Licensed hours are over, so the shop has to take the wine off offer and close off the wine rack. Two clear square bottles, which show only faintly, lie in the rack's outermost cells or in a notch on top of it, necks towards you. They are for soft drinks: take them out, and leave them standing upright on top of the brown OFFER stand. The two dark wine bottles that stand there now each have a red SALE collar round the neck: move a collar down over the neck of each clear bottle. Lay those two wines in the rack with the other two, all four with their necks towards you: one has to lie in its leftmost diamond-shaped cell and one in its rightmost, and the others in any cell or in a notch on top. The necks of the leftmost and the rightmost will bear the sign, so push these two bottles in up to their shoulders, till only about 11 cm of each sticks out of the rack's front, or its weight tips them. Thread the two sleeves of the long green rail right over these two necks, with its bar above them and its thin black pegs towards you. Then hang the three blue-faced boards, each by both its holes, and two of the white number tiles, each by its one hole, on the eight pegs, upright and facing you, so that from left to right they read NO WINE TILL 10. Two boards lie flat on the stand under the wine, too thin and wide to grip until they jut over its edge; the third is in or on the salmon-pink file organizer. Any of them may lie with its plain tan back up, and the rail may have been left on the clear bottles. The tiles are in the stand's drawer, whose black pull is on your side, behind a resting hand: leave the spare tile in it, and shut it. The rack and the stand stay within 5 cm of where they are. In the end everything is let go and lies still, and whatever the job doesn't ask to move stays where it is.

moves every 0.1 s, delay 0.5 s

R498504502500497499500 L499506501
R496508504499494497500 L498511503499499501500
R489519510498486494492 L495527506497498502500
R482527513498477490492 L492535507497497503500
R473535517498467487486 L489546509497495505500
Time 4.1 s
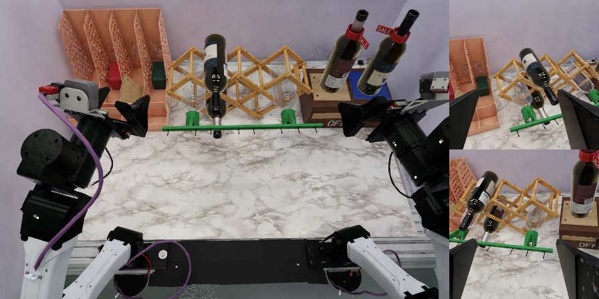C561 R572623350474505596594522524087 L455616350528485595596493471087

R466537519499460485491 L489549510498496506500
R461536518500455484486 L491543510500497506500
R461536517502453483491 L490536510501496505500
R463536515503454483486 L494520507504498504500
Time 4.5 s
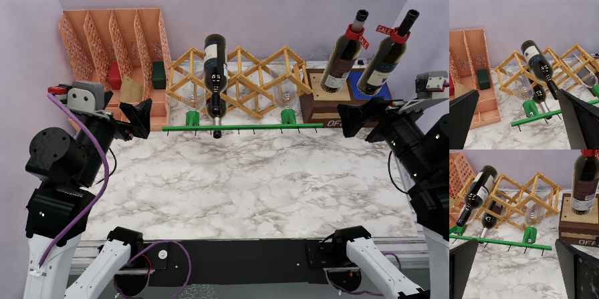C561 R572629352470511595594520528080 L454625352525492596596493474087

R467538514504455484491 L496509505506499504500
R468538512503456484486 L497497503507499503500
R469535510503456485491 L497491502507499502500
R468529507504455486486 L498487501507499501500
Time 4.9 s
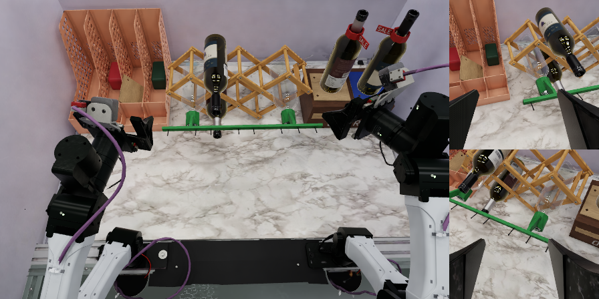C561 R564643360441525577581514557064 L450646356520504598598496481087

R470530506503456487491 L498488500507500501500
R473531503501459488488 L498489500506500501500
R476530500500462489493 L499490500506500501500
R481521494500469492493 L499489500505500501500
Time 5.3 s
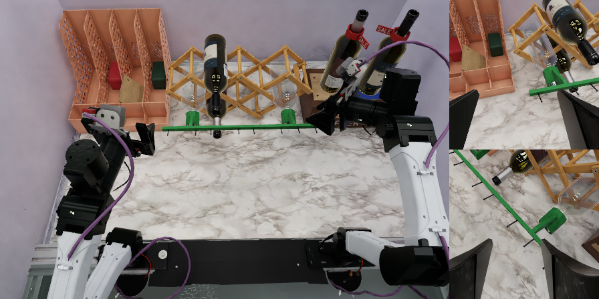C561 R556661370422541547555509583048 L449651357519505598598498481087

R486512491500475495500 L499489500505500501500
R492503487500483497500 L499489500505500501500
R496497487500489499500 L499489500505500501500
R498494487500493500500 L499489500505500501500
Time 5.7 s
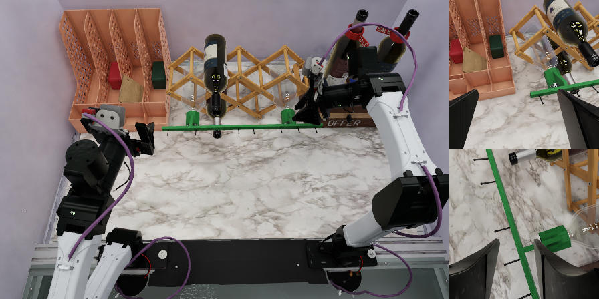C561 R548674378417553515520505598034 L449651357518504598598498482087

R498493489500496500500 L499489499505500501500
R497493491500497500500 L499489500505500501500
R497493493 L500490499505500501500
R497492493 L500490499505500501500
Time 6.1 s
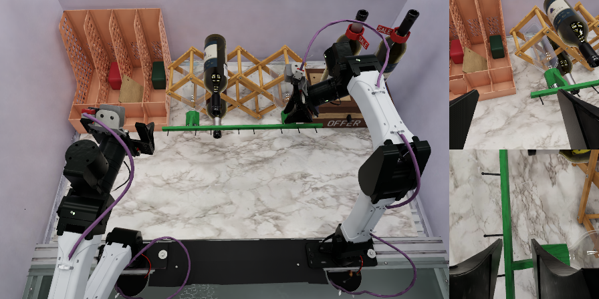C561 R545679378418557499501505600031 L449651357518504598598498482087

R497492493 L499491499504500501500
R497492493 L499491499504500500500
R497492493 L499492499504500500500
R497492493 L500492499504500500500
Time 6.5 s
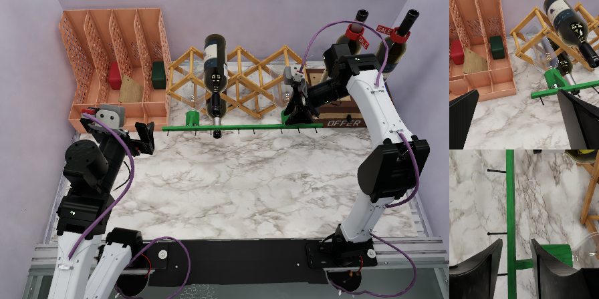C561 R545679377419558497500504600031 L449651357518504598598499482087

R497492493 L500492499504500500500
R497492493 L500492499504500500500
R498494495 L499492499504500500500
R499496496 L499492499504500500500
R499497498 L500493499503500500500
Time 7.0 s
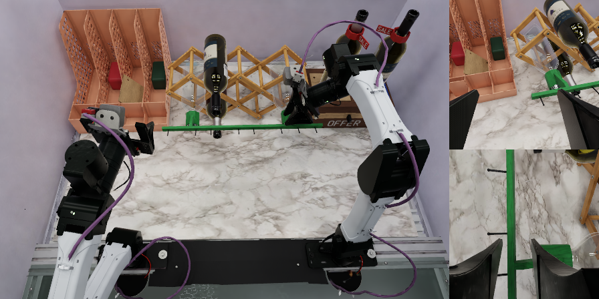C561 R545679377419558497499504600031 L449650357518503598598499482087

R499497498 L500495500
R499497499 L500496500
R499497499 L500496500
R499497499 L500496500
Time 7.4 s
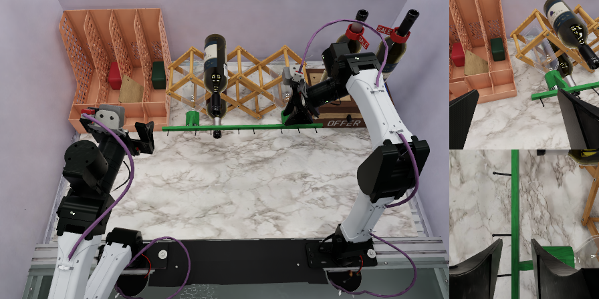C561 R545678376419558496498505600031 L449650357518502598598499482087

R499497499 L500496500
R499497499 L500496500
R499497499 L500496500
R499497499 L500496500
R499497499 L500496500
R499497499 L500496500
R499498499 L500496500
R494496495501500503500 L500496500
R490494492501500505500 L500496500
R482501492502501504500 L500496500
R477508493502501503500 L500496500
R475512496502502502500 L500496500
R477513501502502502500 L500496500
R481513505501503501500 L500496500
